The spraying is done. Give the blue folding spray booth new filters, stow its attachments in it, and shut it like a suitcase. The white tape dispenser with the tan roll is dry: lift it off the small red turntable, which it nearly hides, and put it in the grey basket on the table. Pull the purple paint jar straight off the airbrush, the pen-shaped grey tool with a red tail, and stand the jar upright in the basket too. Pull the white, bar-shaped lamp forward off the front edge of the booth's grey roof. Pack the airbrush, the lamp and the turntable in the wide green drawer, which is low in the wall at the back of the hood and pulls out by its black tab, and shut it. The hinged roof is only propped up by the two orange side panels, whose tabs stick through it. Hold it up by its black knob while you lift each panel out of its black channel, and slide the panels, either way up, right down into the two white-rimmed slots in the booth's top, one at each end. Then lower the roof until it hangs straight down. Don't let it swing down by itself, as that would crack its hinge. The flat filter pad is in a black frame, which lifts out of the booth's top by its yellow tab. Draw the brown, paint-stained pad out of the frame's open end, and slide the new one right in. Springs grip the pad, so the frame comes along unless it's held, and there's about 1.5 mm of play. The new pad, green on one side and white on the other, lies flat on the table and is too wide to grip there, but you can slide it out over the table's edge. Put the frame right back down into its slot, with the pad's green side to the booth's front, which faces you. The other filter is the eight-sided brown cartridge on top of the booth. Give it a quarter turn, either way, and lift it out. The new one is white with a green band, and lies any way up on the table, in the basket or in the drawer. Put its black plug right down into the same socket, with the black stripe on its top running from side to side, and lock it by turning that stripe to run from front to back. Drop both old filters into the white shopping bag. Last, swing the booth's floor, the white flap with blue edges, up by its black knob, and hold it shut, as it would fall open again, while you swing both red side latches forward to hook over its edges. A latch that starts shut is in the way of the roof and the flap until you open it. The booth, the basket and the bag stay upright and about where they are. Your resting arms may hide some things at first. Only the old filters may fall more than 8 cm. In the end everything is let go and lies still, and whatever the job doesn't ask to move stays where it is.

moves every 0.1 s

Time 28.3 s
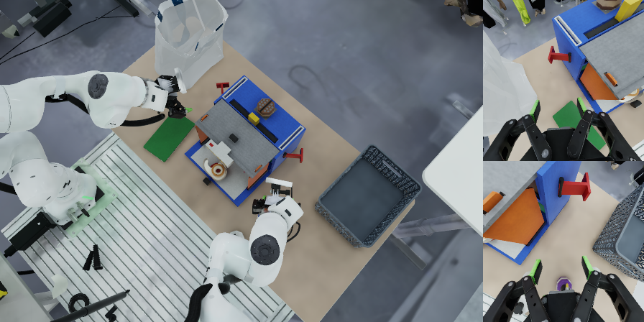C574 R534767293520583551598484488080e482663166 L456758381554578531533513407080e332662310

R498496486496496498500 L500500500500500500489
R496491473491492495500 L500500500500500500489
R492486465488490494500 L506493494499502501492
R488487469488489494500 L512486488498504502500
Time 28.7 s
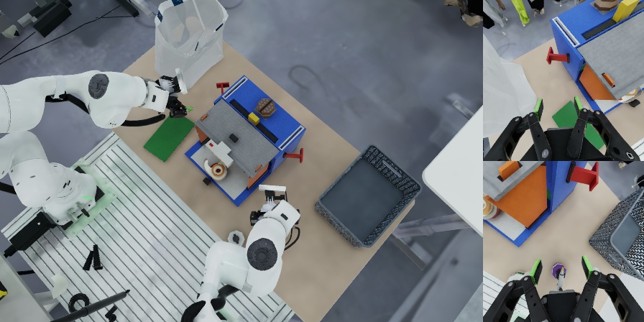C574 R531763283520588542597476503080e478665157 L458757379554579529531513406069e332662310

R483491478487489494500 L517481485497505502500
R480492484487489494500 L516483487497504502500
R475492492487489493500 L518484487497505502500
R473494496488489493500 L522483487497505503500
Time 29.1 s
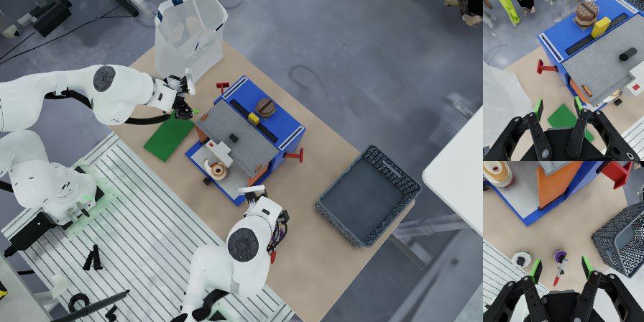C574 R522760277523593529592470526080e474667151 L465749373554581522524510404069e332662311

R470496504488490494500 L523484489497505502500
R469497509488490494500 L523487491498505502500
R479498510492494496500 L515492494498503501500
R480500510493495497500 L515492495498502502500
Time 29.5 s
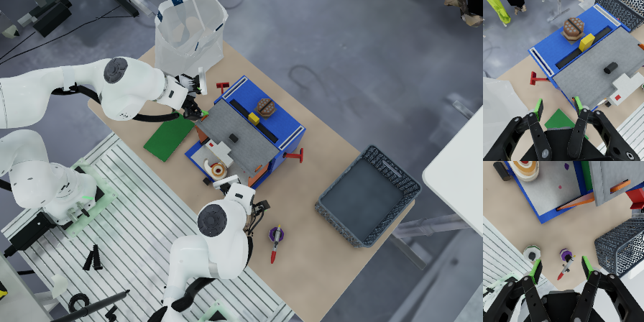C574 R511760280527595518585468541080e475665156 L473745369552583517519508402069e336662313

R476500511492492496500 L517491494498503502500
R472499513492493496500 L519491493498503501500
R474498514492493495500 L519493496498503501500
R475498513491492495500 L520494497499503501500
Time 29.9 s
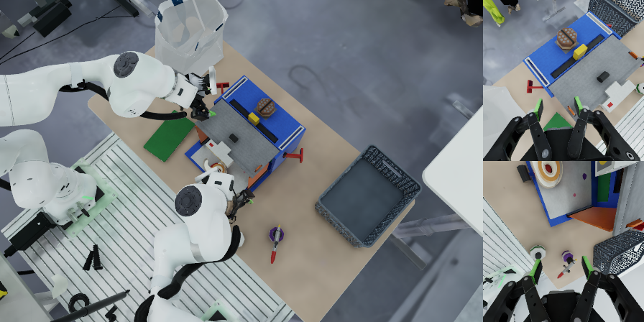C574 R500760285531595510577469555080e476664165 L481741367552585513514507401069e341662315

R474499513492494496500 L520494498498502501500
R475499513491494496500 L521495498498502501500
R474499513490492495500 L521494498498503501500
R473499513492493495500 L520494497499503501500
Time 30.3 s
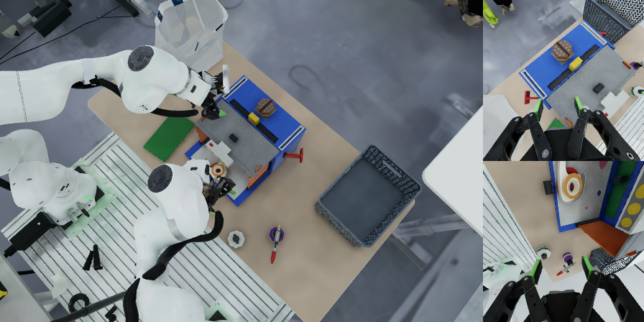C574 R488760290536593502568472568080e478663177 L489739366551586509511505401069e349663317

R476499515492493495500 L521496499499502501500
R476500516490491495500 L524496500499502501500
R477501515492493496500 L521496500
R481503518492493495500 L522496500498502501500
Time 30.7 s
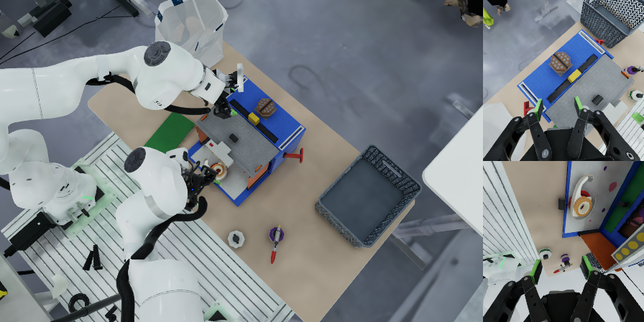C574 R478761296543590495558477578080e481665192 L498738366550586507508504400069e357665320

R482505520490491494500 L524495499498503501500
R483505517492494496500 L520496499
R489507521493494496500 L521498500499502501500
R492507524491491495500 L523496500499502501500
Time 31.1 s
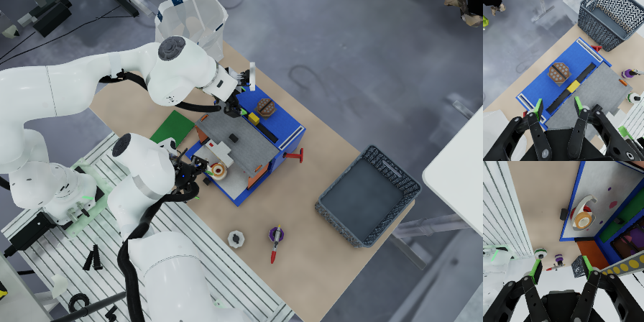C574 R473764304549586489546484587080e483670207 L507737366549587504505502400069e364667322

R488509520492494495500 L521495500
R494511522493495496500 L518498500499501501500
R500507521493493496500 L513497500499501501500
R496510522492493496500 L516496499
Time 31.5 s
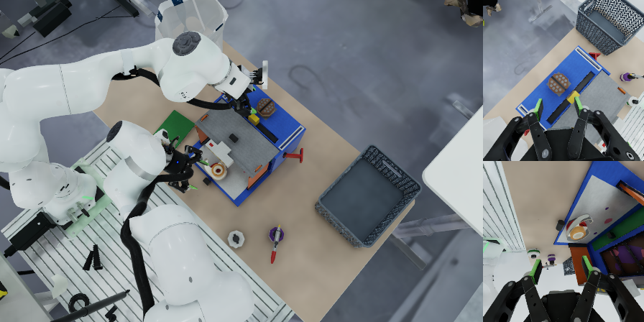C574 R470769313556582485536492593080e482678221 L514736366548588502503501400069e371670324

R497509515495496497500 L511498500499501501500
R500503512497498498500 L508499500
R502501510497497498500 L507497500
R501506511497497498500 L508498500499501500500
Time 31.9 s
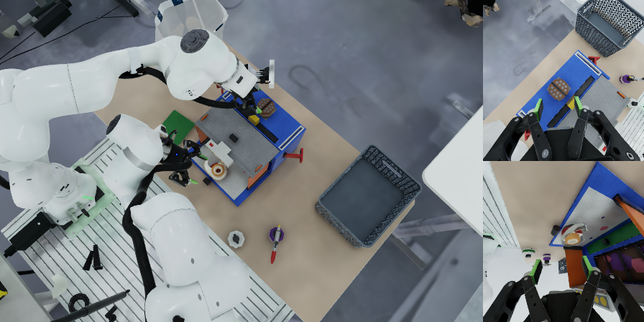C574 R470772318559579483532497595080e481684229 L518735366547588501502501400069e375672325

R501507509498498498500 L507499500
R500502507498498499500 L505498500
R500501507498498499500 L504499500
R500503507498498499500 L504499500
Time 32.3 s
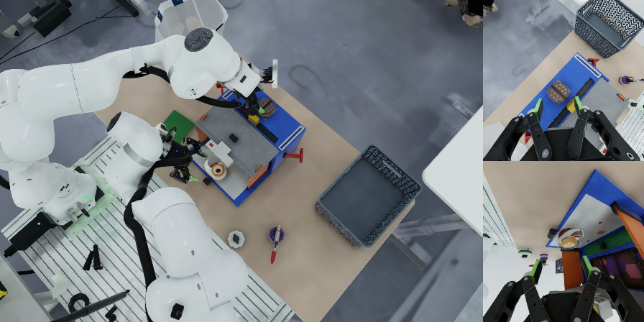C574 R470774321561578483529499596080e480687232 L520735366547588501501500400069e377674326

R501504507498498498500 L505499500
R500502506 L505498500499501500500
R500500503 L503499500
hold
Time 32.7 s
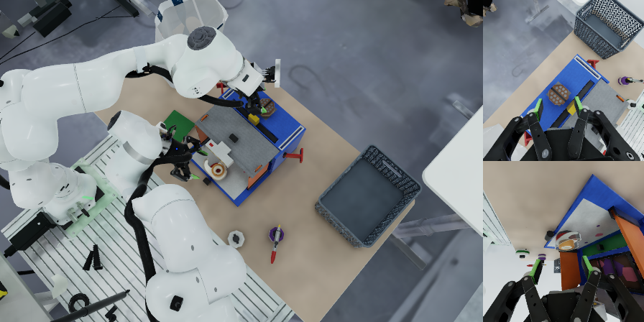C574 R470775322562577482528500596080e479690234 L521735366547588500501499400069e378675326

R501498500
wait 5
R509508501 L503509500
R518517502 L506518500
R515515502 L506515501
